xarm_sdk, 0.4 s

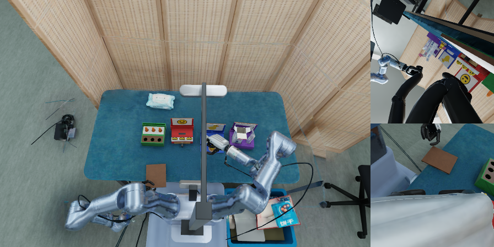R 301 -71 229, -36 73 -58, 84 53 14, 20, tips -6 99 111, -24 115 139, -25 80 84, -39 82 69, -57 80 62. L 123 217 70, 48 -88 -5, 72 43 -55, 34, tips 28 92 117, 56 119 141, 46 80 85, 53 84 62, 67 80 48. Camera -134 30 1366, 47 1 -88, 3 -100 0
right.set_servo_cartesian([300.9, -70.6, 228.9, 166.3, -53.6, 133.2])
right.set_gripper_position(161)
right.move_thumb(-6.3, 98.9, 110.5)
right.move_index(-24.4, 114.9, 139.0)
right.move_middle(-24.6, 80.2, 83.5)
right.move_ring(-39.3, 82.2, 69.3)
right.move_little(-56.7, 79.8, 61.6)
left.set_servo_cartesian([122.6, 217.3, 69.7, -95.4, 56.3, -155.7])
left.set_gripper_position(284)
left.move_thumb(27.6, 92.0, 116.8)
left.move_index(56.2, 119.1, 140.8)
left.move_middle(46.2, 79.8, 84.6)
left.move_ring(53.2, 84.4, 62.1)
left.move_little(66.8, 80.3, 48.2)

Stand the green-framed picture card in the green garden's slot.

right.set_servo_cartesian([300.7, -70.5, 229.0, 166.3, -53.5, 133.2])
right.set_gripper_position(214)
right.move_thumb(-6.0, 99.2, 109.7)
right.move_index(-24.4, 114.8, 139.0)
right.move_ring(-39.2, 82.2, 69.3)
left.set_servo_cartesian([109.5, 208.8, 71.2, -85.0, 44.1, -136.8])
left.set_gripper_position(274)
left.move_thumb(27.2, 92.5, 115.9)
left.move_index(56.2, 118.8, 140.7)
